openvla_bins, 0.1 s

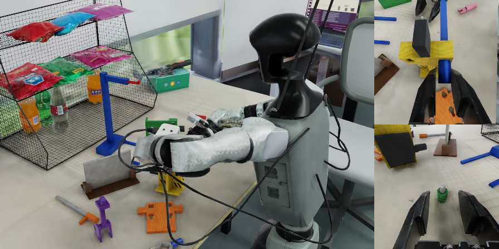R -15 83 1252, -73 59 -34, -62 -37 69, 40. L -38 108 1050, 26 32 91, 93 17 -33, 17. Camera 710, 0 -87 -49

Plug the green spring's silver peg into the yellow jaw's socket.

127 130 128 128 128 128 125 128 128 128 128 128 128 0
